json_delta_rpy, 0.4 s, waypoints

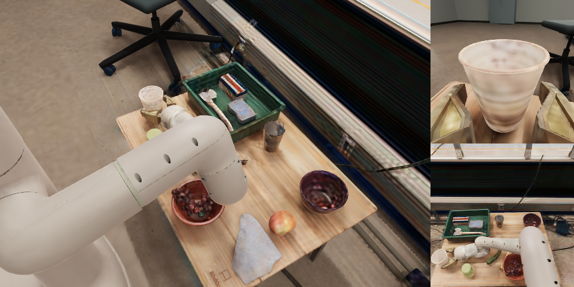R 464 356 55, -22 97 -11, 98 22 0, 113. Camera 168 -568 917, 35 55 -76, 85 -53 0

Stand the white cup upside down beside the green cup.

{"arm": {"position": {"x": 1.8, "y": 0.0, "z": -0.3}, "rotation": {"roll": -0.1, "pitch": 0.2, "yaw": -0.2}, "grip": 0.68}}
